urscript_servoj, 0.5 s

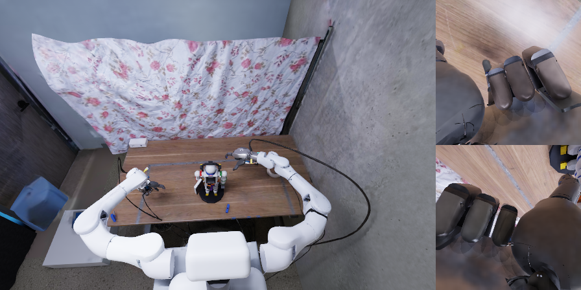R joints 1 -65 -65 -93 -9 26 20, 609 -130 235, 6 34 -94, -90 -39 -20, 85, tips -56 -108 237, -60 -208 243, -20 -140 138, -1 -142 133, 16 -149 128. L joints -18 79 83 -111 -55 70 -6, 490 354 125, -28 -58 -76, 17 75 -64, 61, tips -92 128 214, -94 205 219, -43 152 124, -25 150 119, -8 162 111. Camera -118 13 1284, 65 -4 -76, -6 -100 1
servoj([0.0243, -1.1429, -1.1260, -1.6181, -0.1644, 0.4496, 0.3428]) # right
rq_move(26) # right
set_thumb([-0.056, -0.108, 0.237]) # right
set_index([-0.060, -0.208, 0.243]) # right
set_middle([-0.020, -0.140, 0.138]) # right
set_ring([-0.001, -0.142, 0.133]) # right
set_little([0.016, -0.149, 0.128]) # right
servoj([-0.3111, 1.3854, 1.4527, -1.9419, -0.9639, 1.2201, -0.0983]) # left
rq_move(90) # left
set_thumb([-0.092, 0.128, 0.214]) # left
set_index([-0.094, 0.205, 0.219]) # left
set_middle([-0.043, 0.152, 0.124]) # left
set_ring([-0.025, 0.150, 0.119]) # left
set_little([-0.008, 0.162, 0.111]) # left

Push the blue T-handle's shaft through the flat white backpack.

rq_move(22) # right
set_thumb([-0.056, -0.109, 0.237]) # right
set_index([-0.059, -0.207, 0.243]) # right
servoj([-0.2154, 1.4959, 1.3972, -2.0389, -1.1774, 1.2382, 0.3449]) # left
rq_move(136) # left
set_thumb([-0.089, 0.135, 0.214]) # left
set_index([-0.090, 0.196, 0.219]) # left
